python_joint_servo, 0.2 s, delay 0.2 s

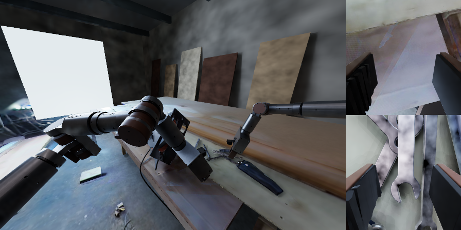R joints 33 61 -49 -63 142 64 -35, 696 -327 31, 15 26 -95, 87 -49 0, 40. L joints -23 94 -13 -89 -90 76 -45, 458 -90 137, 22 -49 -84, -91 -42 0, 44. Torso joints 218. Base. Camera 132 -2 437, 96 0 -29, 0 -100 -2
right.servo_j([0.584, 1.058, -0.851, -1.100, 2.474, 1.116, -0.610])
right.gripper.move(0.040)
left.servo_j([-0.409, 1.634, -0.235, -1.550, -1.574, 1.328, -0.794])
left.gripper.move(0.044)
torso.move(0.218)
base.move(0.000, 0.000, 0.000)

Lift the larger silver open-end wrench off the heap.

right.servo_j([0.580, 1.086, -0.860, -1.074, 2.476, 1.140, -0.596])
right.gripper.move(0.039)
left.gripper.move(0.043)
